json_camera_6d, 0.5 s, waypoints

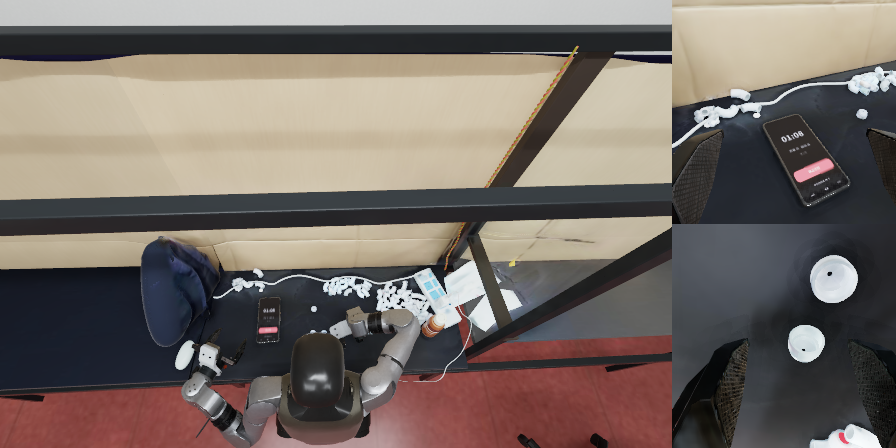R 74 385 1188, 7 53 84, -33 -79 52, 54. L -315 339 1015, 37 -64 68, 93 31 -21, 82. Camera 1233, 2 -53 -85
{"right": {"position": [0.074, 0.385, 1.188], "rotation": [-0.941, 0.316, -0.118, -0.329, -0.787, 0.522], "gripper": 0.054}, "left": {"position": [-0.315, 0.339, 1.015], "rotation": [0.074, -0.707, -0.703, 0.927, 0.308, -0.212], "gripper": 0.082}}

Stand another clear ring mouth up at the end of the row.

{"right": {"position": [0.076, 0.387, 1.196], "rotation": [-0.943, 0.324, -0.080, -0.319, -0.803, 0.503], "gripper": 0.037}, "left": {"position": [-0.315, 0.339, 1.015], "rotation": [0.075, -0.707, -0.704, 0.927, 0.309, -0.212], "gripper": 0.082}}
